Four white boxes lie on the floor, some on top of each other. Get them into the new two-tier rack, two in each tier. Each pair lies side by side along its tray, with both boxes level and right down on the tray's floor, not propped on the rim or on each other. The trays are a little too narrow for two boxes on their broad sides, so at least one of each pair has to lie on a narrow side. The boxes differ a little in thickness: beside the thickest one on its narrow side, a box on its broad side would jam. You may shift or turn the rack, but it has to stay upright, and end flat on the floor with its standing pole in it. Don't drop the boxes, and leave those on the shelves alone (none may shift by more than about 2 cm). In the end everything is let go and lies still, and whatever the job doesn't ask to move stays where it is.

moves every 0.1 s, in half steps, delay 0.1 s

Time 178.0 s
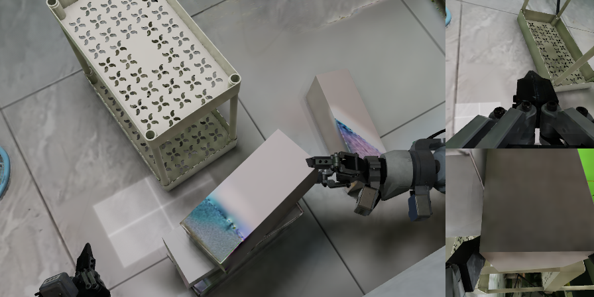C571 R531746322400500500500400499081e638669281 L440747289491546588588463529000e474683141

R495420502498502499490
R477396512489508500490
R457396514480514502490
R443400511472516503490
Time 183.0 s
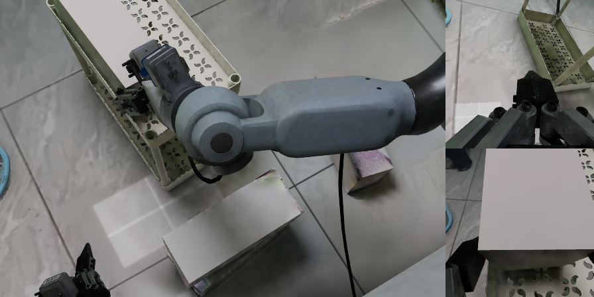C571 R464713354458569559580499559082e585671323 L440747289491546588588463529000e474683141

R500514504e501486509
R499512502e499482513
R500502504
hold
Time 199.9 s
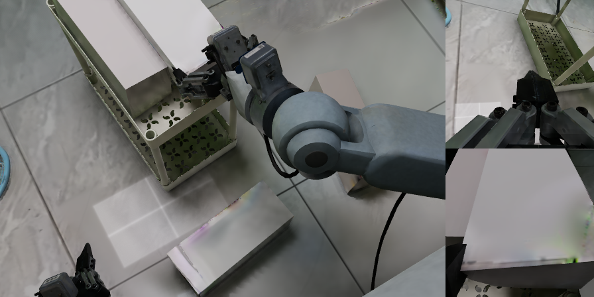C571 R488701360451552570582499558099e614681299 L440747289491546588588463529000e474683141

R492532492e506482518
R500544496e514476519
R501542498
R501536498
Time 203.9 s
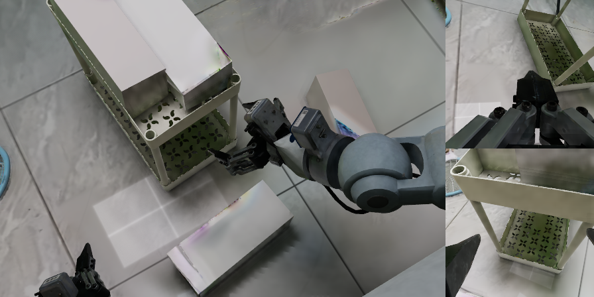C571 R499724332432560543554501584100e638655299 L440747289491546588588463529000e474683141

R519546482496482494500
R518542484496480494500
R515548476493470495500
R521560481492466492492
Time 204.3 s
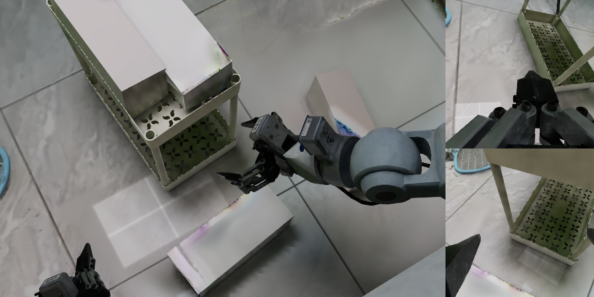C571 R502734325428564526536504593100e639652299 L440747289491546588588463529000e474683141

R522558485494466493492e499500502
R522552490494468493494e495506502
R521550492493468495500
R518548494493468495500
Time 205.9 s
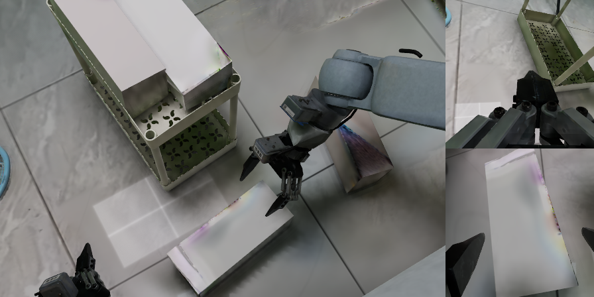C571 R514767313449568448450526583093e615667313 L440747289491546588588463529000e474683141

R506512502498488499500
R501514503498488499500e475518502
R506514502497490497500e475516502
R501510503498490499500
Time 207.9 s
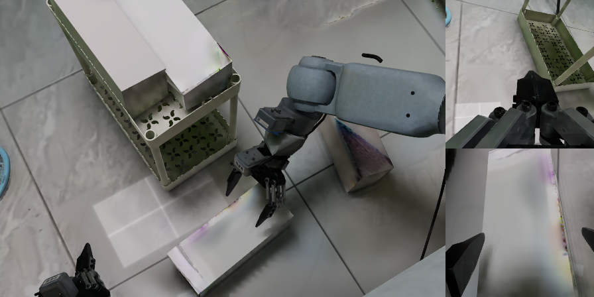C571 R505777306457567440439528575093e601675314 L440747289491546588588463529000e474683141

R483524473
R489524485
R494524489
R495520491
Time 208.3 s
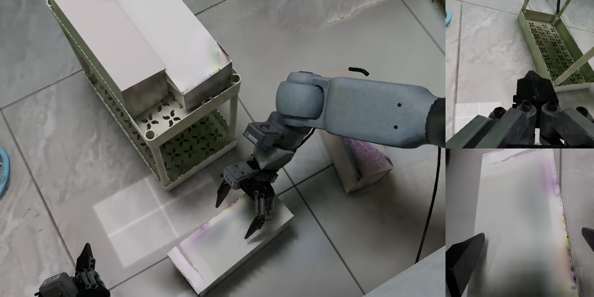C571 R503781303457567440439528574093e598678313 L440747289491546588588463529000e474683141

R497514492
R504512495
R509512493
R512512492
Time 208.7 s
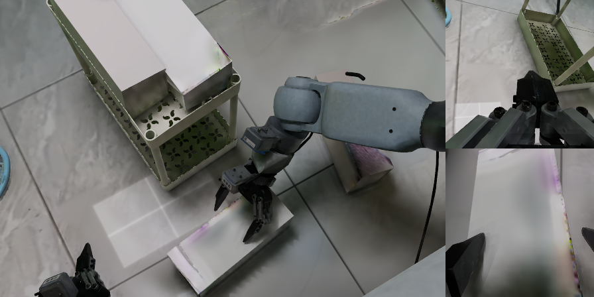C571 R503783302457567440439528575093e598679312 L440747289491546588588463529000e474683141

R512512492
R511510496
R511510496
R511508496
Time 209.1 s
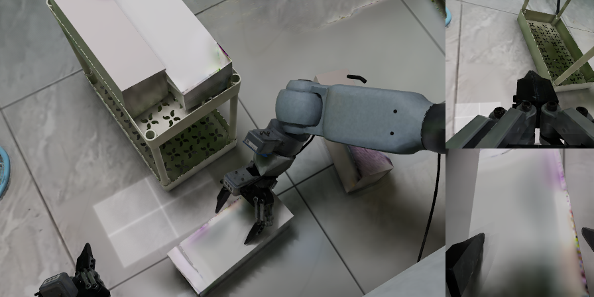C571 R503783301456567440439527574093e598679312 L440747289491546588588463529000e474683141

R511508496
R511508496
R511508496
R511508496
R511508496
R511508496
R518506488
R528506481503500499500
R530502476510500507500
R527498477519500512500
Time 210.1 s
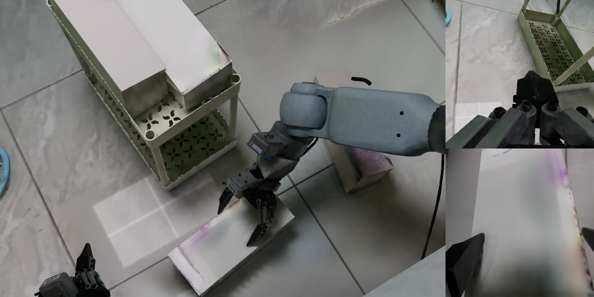C571 R505783300453568443439522576093e603677311 L440747289491546588588463529000e474683141

R526496474522500516500
R525494476522498516500
R524494475520498513500
R522496479520500513500
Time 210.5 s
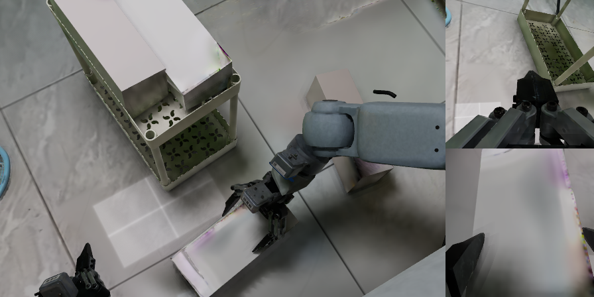C571 R507780297445570454437501578093e615673307 L440747289491546588588463529000e474683141

R520496478520500515500
R522496475520500515500
R520494474522500516500
R520494469522500516500
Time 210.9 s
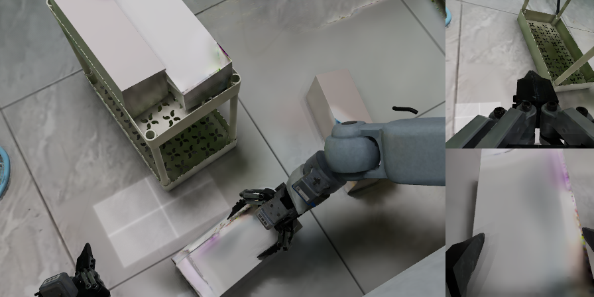C571 R509778295435568466439480577093e624669303 L440747289491546588588463529000e474683141

R526492459518500514500
R535490448516498513500
R545484436503498503500
R550480428490500493500e537470479
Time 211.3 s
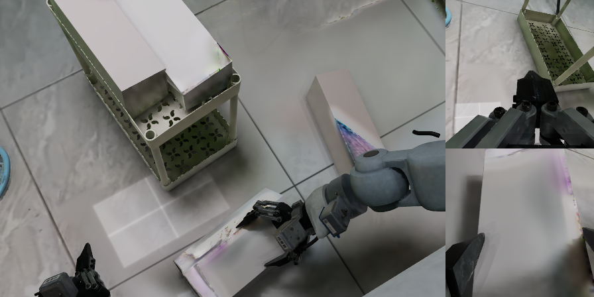C571 R515774287430566474441467574093e632663299 L440747289491546588588463529000e474683141

R539484445491498492500e527478483
R540492447487498490500
R542494448486500487500
R546494444484502487500
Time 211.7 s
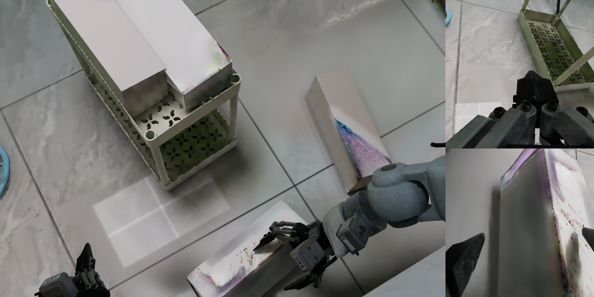C571 R523773278435568468439477576093e636659297 L440747289491546588588463529000e474683141

R528494460489500491500
R534494502492500494508
R546490535491500496508
R559494556493500495506
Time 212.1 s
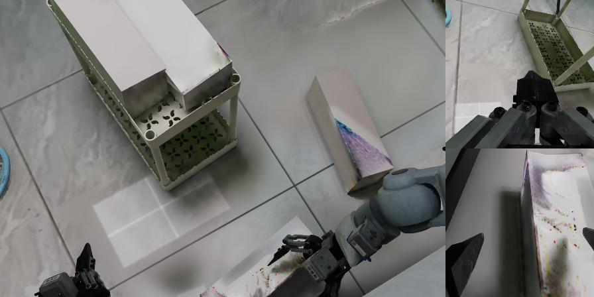C571 R531771274438568461437487577099e639655297 L440747289491546588588463529000e474683141

R556496561493502497500
R556494557491502496500
R556496557493502495500
R549496562492500499500
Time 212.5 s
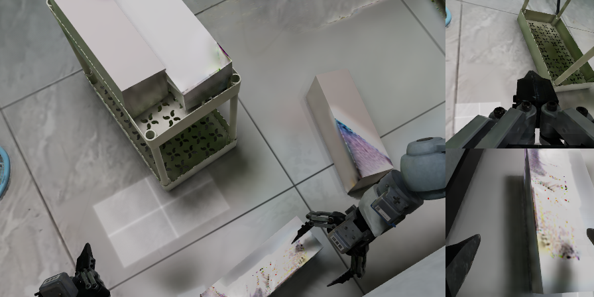C571 R542770284440567456437494578100e640650299 L440747289491546588588463529000e474683141

R545496567491500501500
R540500569494502499500
R523500547e500508496
R509504539499502502500e496518494
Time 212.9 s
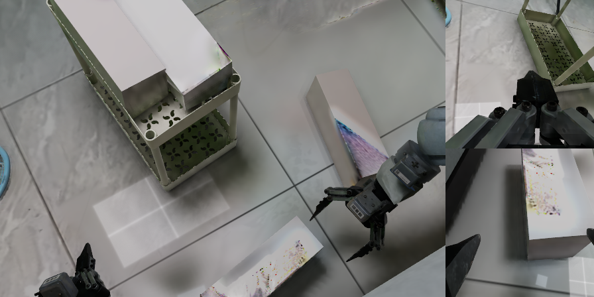C571 R550769295440564452437498578100e640650300 L440747289491546588588463529000e474683141

R502502536496502505500
R503504538496502505500
R502504536
R501502529499502502500
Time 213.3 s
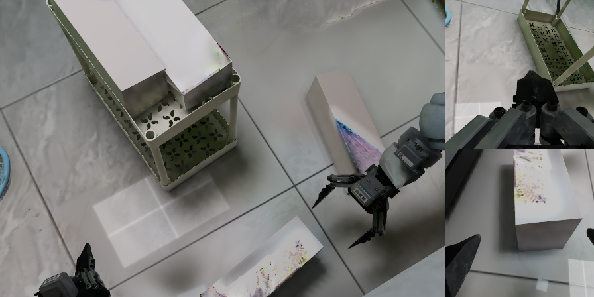C571 R551770300438561451437499578100e638653300 L440747289491546588588463529000e474683141

R501500524498500504500
R501500522
R501500522499502502500
R499500522
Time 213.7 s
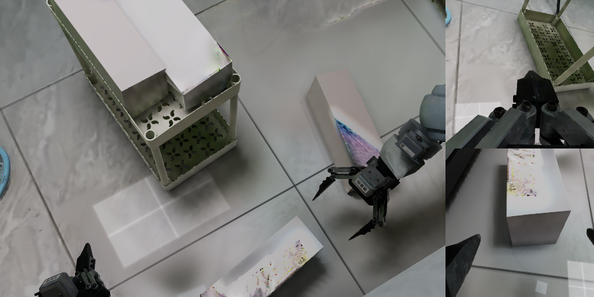C571 R551770303437559450437499578100e637655300 L440747289491546588588463529000e474683141

R498500519499502502500e494518493
R496498514e498514490
R499500506
hold
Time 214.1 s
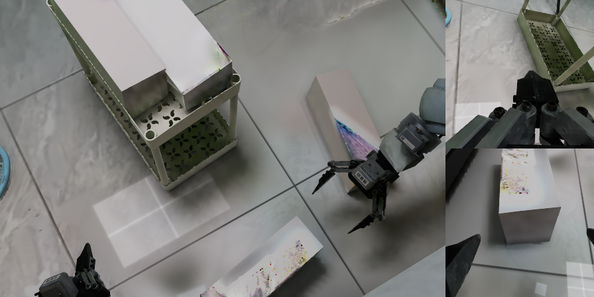C571 R551770306436558450437499578100e636658300 L440747289491546588588463529000e474683141

hold
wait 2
R483518488497500503500
R469534476495500507500
R460542466495500507500
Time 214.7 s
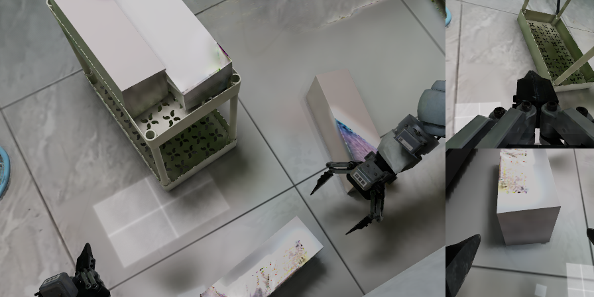C571 R546774303434555449437498578100e633662299 L440747289491546588588463529000e474683141

R465544465495500502500
R467538466
R471530472e485536480
R479524478e490530478
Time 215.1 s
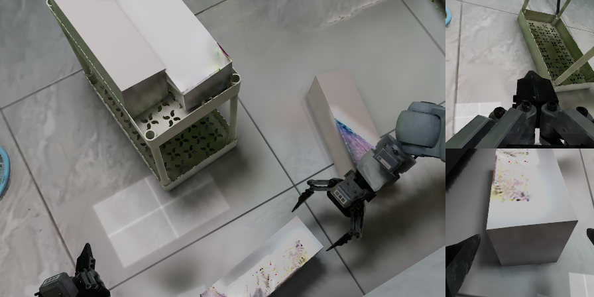C571 R540780297434554447437499577100e629669297 L440747289491546588588463529000e474683141

R485512489
R487510494
R487512494
R487510490
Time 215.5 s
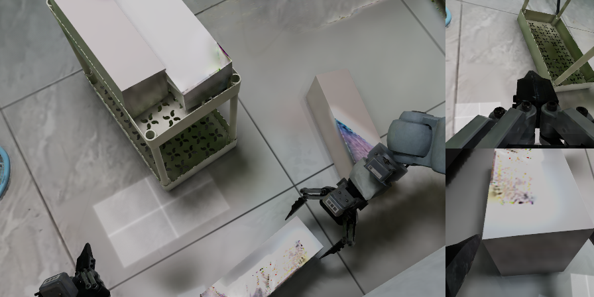C571 R537783295434554447437499578100e628673295 L440747289491546588588463529000e474683141

R491510492
R491510490
R491510490
R492510488e496516485
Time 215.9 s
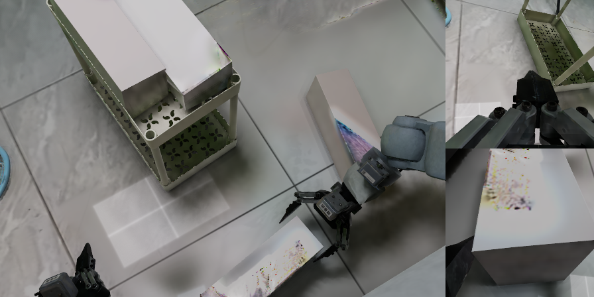C571 R535784293434554448437499578100e626674294 L440747289491546588588463529000e474683141

R493510491e496514483
R494504498
hold
hold
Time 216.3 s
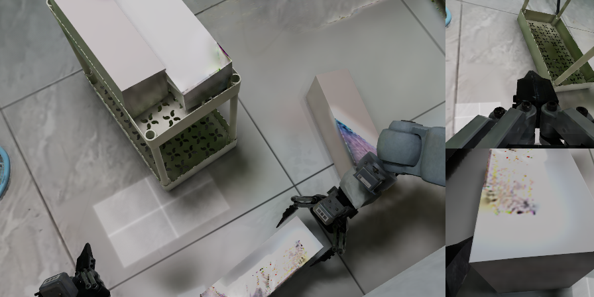C571 R534785292434554447437499578100e626676293 L440747289491546588588463529000e474683141

hold
hold
R502500501500500500460
R502500501500500500460
R500500500500500500460
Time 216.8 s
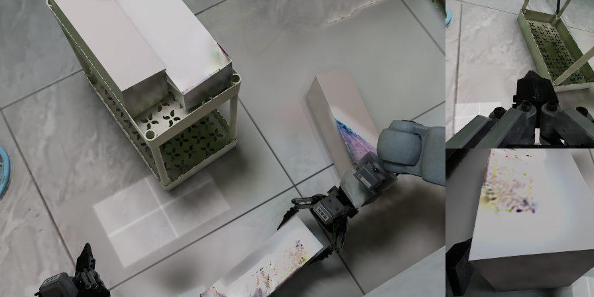C571 R534785292434554447437499578079e626676293 L440747289491546588588463529000e474683141

R500500500500500500460
R500500500500500500460
R500500500500500500460
R497464501500506500490
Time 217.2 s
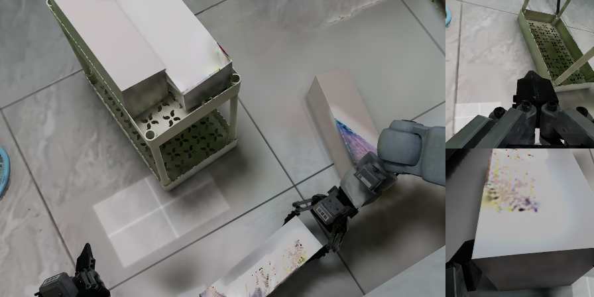C571 R534785292434554447437499578079e628674292 L440747289491546588588463529000e474683141

R497430503499510502490
R491434505500522504490
R483460504500532504490
R492476494499534502490
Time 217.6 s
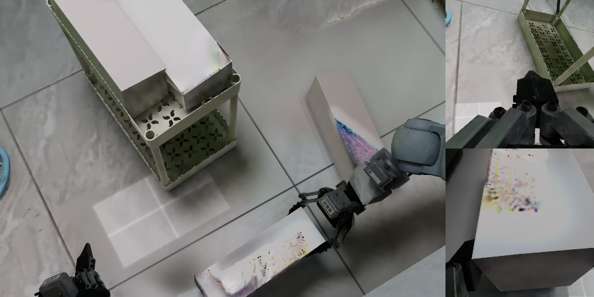C571 R534776295426554460451499587079e635667290 L440747289491546588588463529000e474683141

R493480497499534502490
R489476500499534502490e532476466
R489478500499534502490e530478465
R489476500498534504490
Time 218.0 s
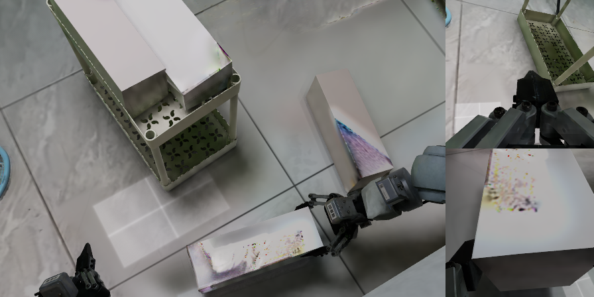C571 R533774296419555480476499597079e642661285 L440747289491546588588463529000e474683141

R491478501498534504490
R489478500499534502490
R489478500499536502490
R487476499498536504490
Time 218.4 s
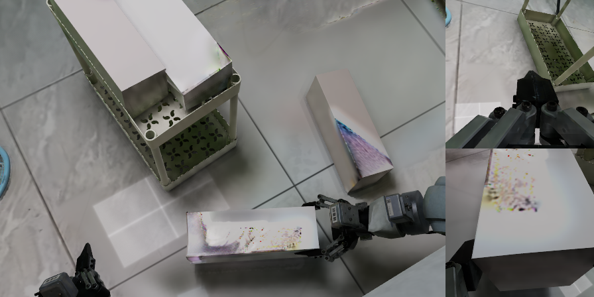C571 R533771298417555503502498600079e646657280 L440747289491546588588463529000e474683141

R489476500498534504490
R488476502498534504490
R486476503498536504490
R485478500498536504490
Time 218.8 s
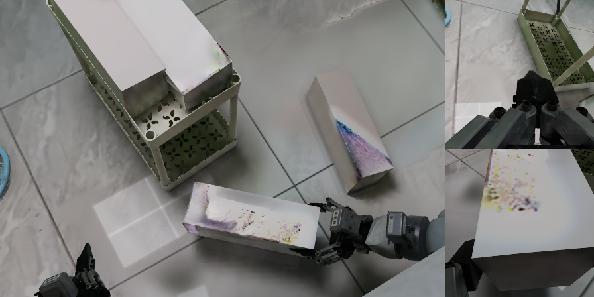C571 R533769300420555525528498596079e648657274 L440747289491546588588463529000e474683141

R487478501498536504490
R488476503500536504490
R487476505500536504490
R488482502501534507490
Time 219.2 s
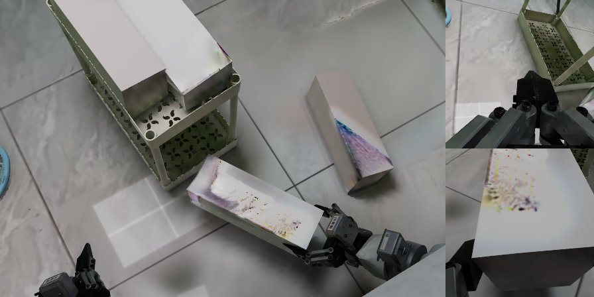C571 R532766301430555545553498585079e648660265 L440747289491546588588463529000e474683141

R493484501503534508490e489534428
R494490499502520505490e493520449
R496492500498506504490
R495490507
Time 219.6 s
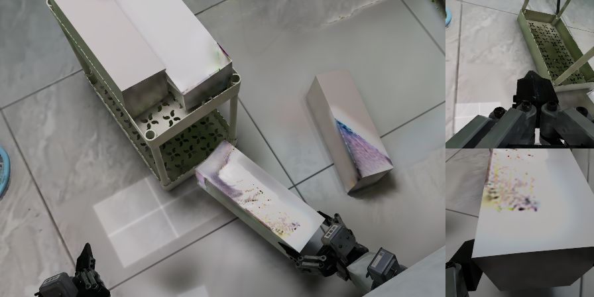C571 R532766300436553555565499576079e647664257 L440747289491546588588463529000e474683141

R493490506
R492490503
R492492503
R495492502
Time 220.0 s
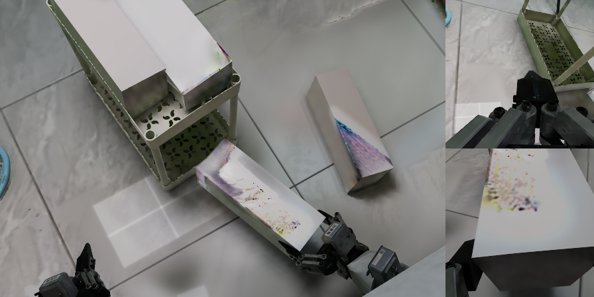C571 R532765301436553555565500576079e647664257 L440747289491546588588463529000e474683141

R497494503
R497496503
hold
hold
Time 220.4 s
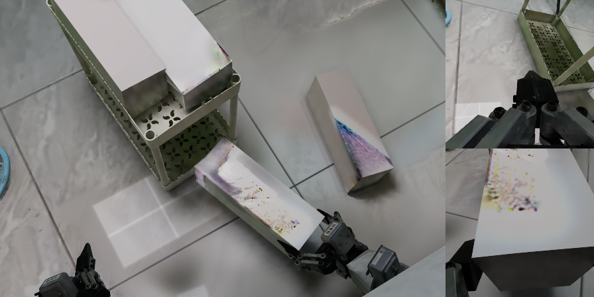C571 R531765301435553555565500576079e646666257 L440747289491546588588463529000e474683141

R478500521501504498490
R456502542499508497490
R440498553500512500490
R463496536500508500490
R466502533500508500490
